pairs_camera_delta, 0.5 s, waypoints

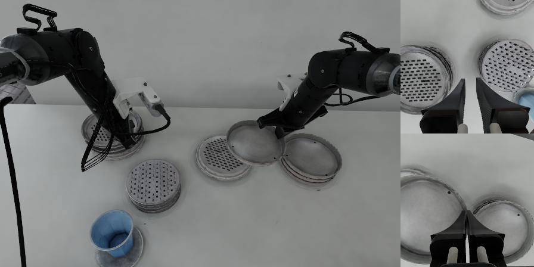R 199 -3 587, -11 49 87, 96 -18 23, 2. L -163 10 525, 14 60 78, 54 62 -57, 16. Camera 496, 3 -70 -71

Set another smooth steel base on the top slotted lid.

R: position x=-52 y=-1 z=+11 rotation rx=+0.0 ry=-3.6 rz=-4.0 grip=-2 | L: position x=+0 y=+0 z=+0 rotation rx=+0.0 ry=+0.0 rz=+0.1 grip=+1
